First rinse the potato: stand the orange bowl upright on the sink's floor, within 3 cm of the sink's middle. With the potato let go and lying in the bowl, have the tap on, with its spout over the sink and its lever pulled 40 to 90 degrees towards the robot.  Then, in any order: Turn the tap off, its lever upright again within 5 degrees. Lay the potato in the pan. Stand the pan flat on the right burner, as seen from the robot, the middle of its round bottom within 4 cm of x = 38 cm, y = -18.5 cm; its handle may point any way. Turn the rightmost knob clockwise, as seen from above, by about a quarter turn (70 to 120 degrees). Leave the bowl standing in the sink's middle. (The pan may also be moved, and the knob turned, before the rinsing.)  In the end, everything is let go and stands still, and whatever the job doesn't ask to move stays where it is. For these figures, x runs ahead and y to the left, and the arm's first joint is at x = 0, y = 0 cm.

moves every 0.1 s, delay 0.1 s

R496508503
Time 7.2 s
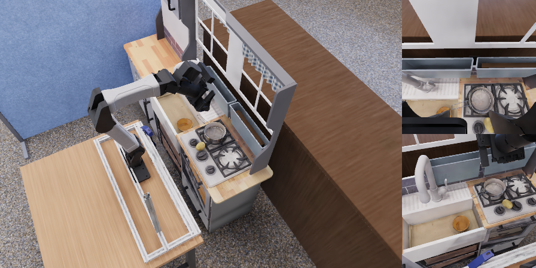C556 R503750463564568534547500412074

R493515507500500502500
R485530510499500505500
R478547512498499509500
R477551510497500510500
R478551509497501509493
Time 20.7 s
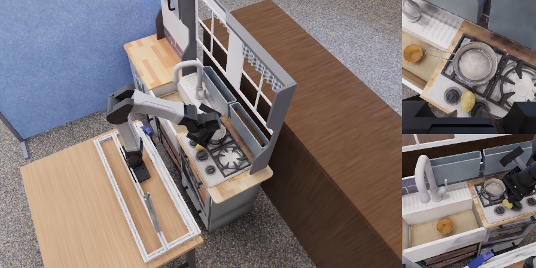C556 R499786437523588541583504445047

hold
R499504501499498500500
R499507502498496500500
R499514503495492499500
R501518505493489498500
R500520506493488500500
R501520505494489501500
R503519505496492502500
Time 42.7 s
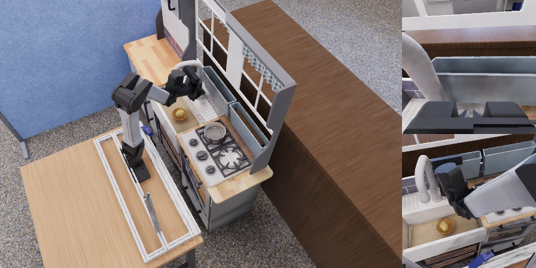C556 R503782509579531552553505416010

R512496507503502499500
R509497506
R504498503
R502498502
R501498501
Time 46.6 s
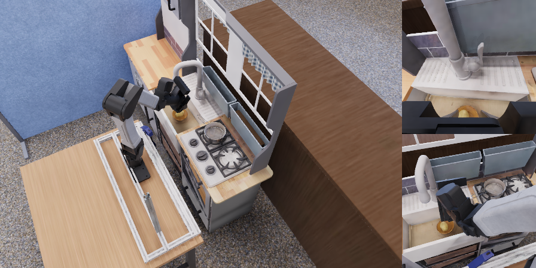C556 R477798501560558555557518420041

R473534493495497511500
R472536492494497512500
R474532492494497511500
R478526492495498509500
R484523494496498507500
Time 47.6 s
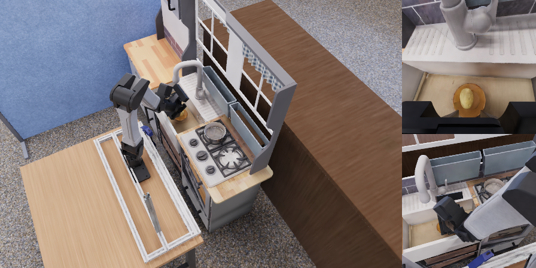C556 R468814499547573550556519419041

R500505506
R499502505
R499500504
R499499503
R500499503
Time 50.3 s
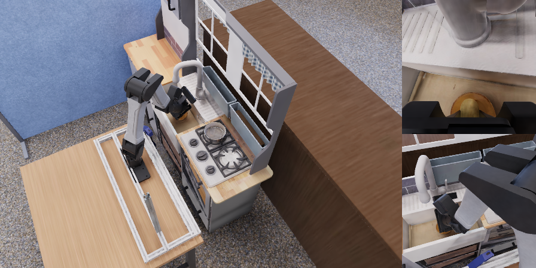C556 R471824507535576554560526425031

R500500499499500500491
R500500499500500500495
R500500499500500500495
R499497499500500499495
R499495499501500499505
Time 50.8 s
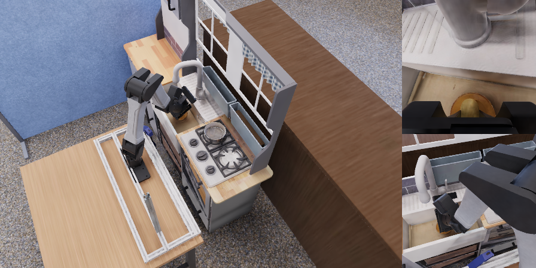C556 R471824507535576554560526425030

R499490498502500498500
R499484498503500498500
R498474496506500497500
R496467494507500496500
R496475493505501497500
R496487494503501498500
R495497493
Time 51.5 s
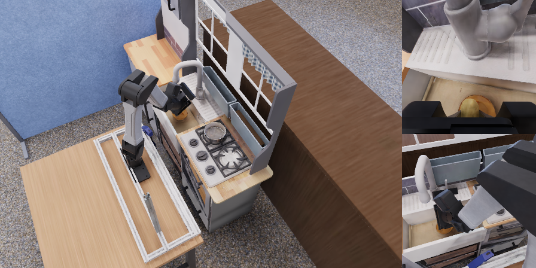C556 R472815508538571560562529427030

R495500492
R496498494
R496498494
R497497496
R499496499
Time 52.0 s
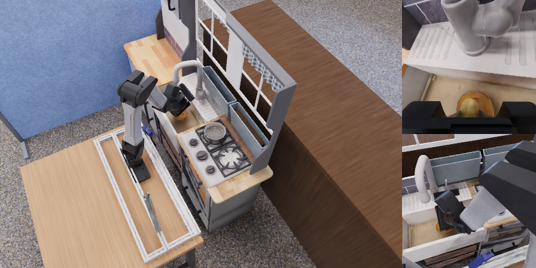C556 R471816506538572559561528426030

R501497501
hold
hold
hold
R502492495
R504484490499502500500
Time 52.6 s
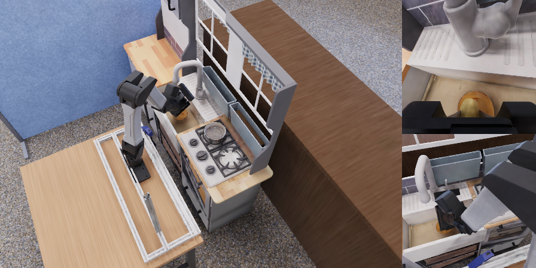C556 R471814506538571559561529426030

R514470485498502500500
R526461482497503499500
R537453483498503498500
R543443491501501496500
R546441492502499496500
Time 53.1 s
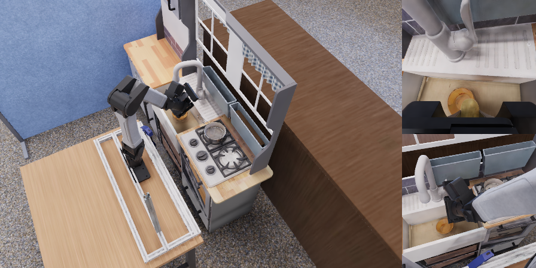C556 R479802495542576550553524419030

R545443488502498496500
R545450481500498496500
R544454477500497497500
R540463476500497496500
R535470477500496496500
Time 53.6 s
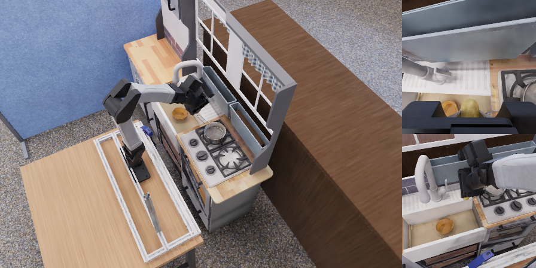C556 R497785483546577545548521415030

R528476478500495497500
R527482476500495497500
R527487474500496497500
R525492471499496498500
R524498470499496498500
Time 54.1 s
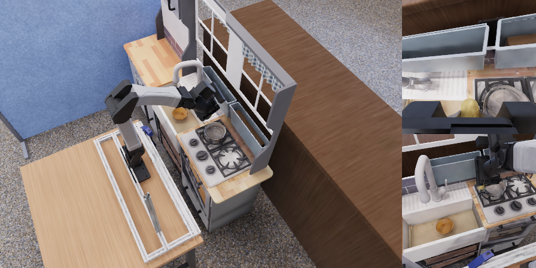C556 R507781469548577542546519413030

R523502473499496498500
R520505477499496499500
R516511485499496500500
R513514492499496500500
R510515496499496500500
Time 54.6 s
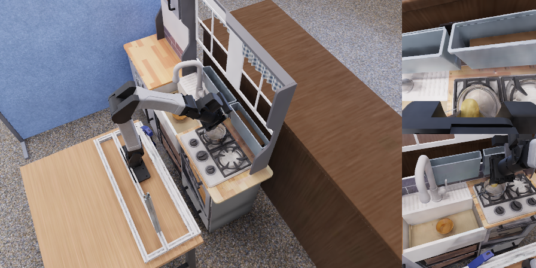C556 R514783459551576540545516412030

R505514498499496501500
R501517499499497504500
R499520499499497505500
R498522500499497506500
R498521500499497506500
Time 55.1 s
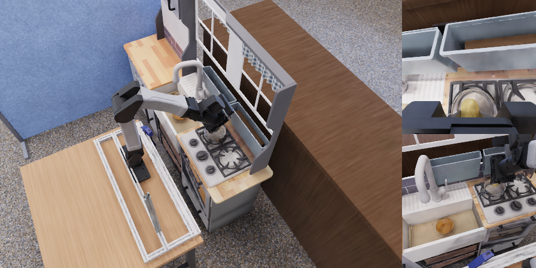C556 R516785458551577540546515413030

R498521500499498507500
R498521500499498507500
R499517500500498505500
R499512500500498504500
R499510500500498503500
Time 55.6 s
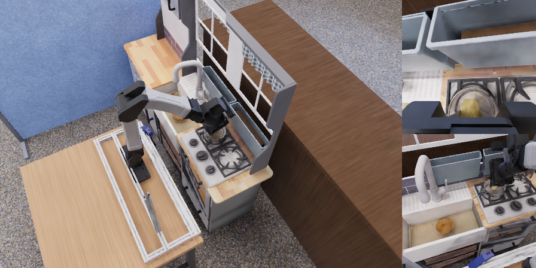C556 R515789458548579539546516412030

R499510501500498503500
R499510501500498503500
R499510501500498503500
R499508501500498503500
R500504500
hold
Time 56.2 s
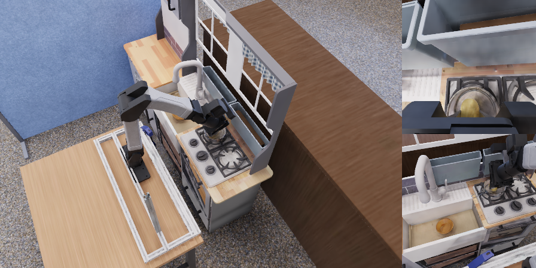C556 R515792458545580539546517413030

R502499500
R502498501
R502498501
R502497500
R502497500
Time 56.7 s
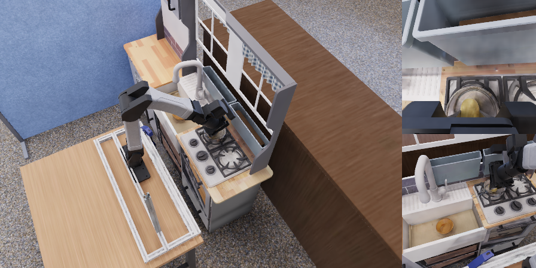C556 R514792458544581540547517413030

R502497501
R502497501
R502497501
R501498500
hold
hold
